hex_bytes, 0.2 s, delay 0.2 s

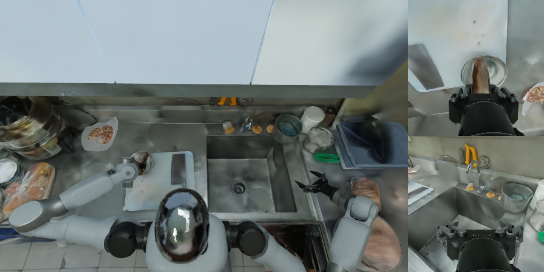R 528 1062 408, -43 57 70, 85 1 52, 102. L -329 1144 508, -3 86 51, -99 -8 8, 41. Camera 1279, 2 86 52, 100 -2 0

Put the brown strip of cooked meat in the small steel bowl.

8008008008008008000007FB80981380D7FE7EBFFF
